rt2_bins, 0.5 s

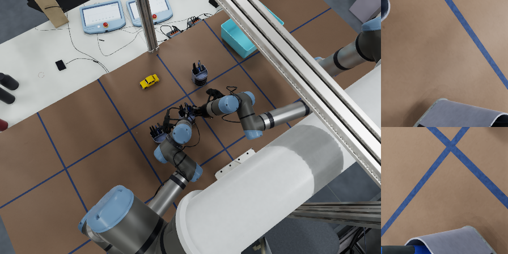R 432 43 123, 40 29 -87, -62 -61 -50, 13. L 431 110 123, 40 -31 -86, 61 -62 50, 11. Camera 61 329 1361, 25 -17 -95, -56 -83 0

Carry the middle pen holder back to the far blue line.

0 147 128 129 128 128 128 254 147 128 129 128 128 128 255
